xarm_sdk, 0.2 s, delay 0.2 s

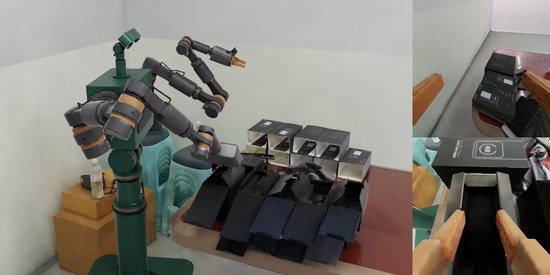R 425 -221 184, 17 70 -69, 96 -26 -3, 28. L 457 403 422, 94 -1 -35, -1 -100 -1, 72. Camera 525 -1775 855, -10 93 -34, 99 11 0
right.set_servo_cartesian([424.6, -220.6, 184.2, -177.7, -46.1, 73.1])
right.set_gripper_position(329)
left.set_servo_cartesian([456.7, 402.8, 422.4, -178.8, -69.5, -1.6])
left.set_gripper_position(850)

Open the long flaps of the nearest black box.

right.set_servo_cartesian([424.9, -220.9, 189.7, -177.7, -46.1, 73.1])
right.set_gripper_position(544)
left.set_servo_cartesian([456.5, 401.0, 424.2, -178.6, -69.5, -1.9])
left.set_gripper_position(840)
